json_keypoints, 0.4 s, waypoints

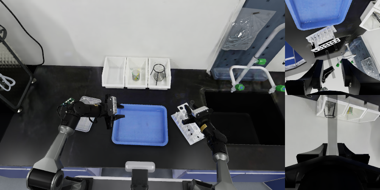R 358 -255 281, 90 36 -24, -39 92 -8, 19. L 308 91 301, 30 -74 -60, 94 13 31, 32. Camera -88 -5 1052, 55 0 -83, 2 -100 2
{"right": {"points": [249.2, -298.5, 309.6, 365.1, -273.4, 282.4, 350.0, -237.5, 279.4]}, "left": {"points": [271.4, 179.6, 373.4, 332.3, 94.4, 309.3, 282.9, 87.5, 293.0]}}

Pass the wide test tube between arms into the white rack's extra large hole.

{"right": {"points": [196.2, -361.3, 290.1, 312.7, -368.1, 259.2, 311.2, -341.9, 258.9]}, "left": {"points": [271.8, 180.3, 373.2, 332.9, 95.2, 309.1, 283.5, 88.1, 292.9]}}
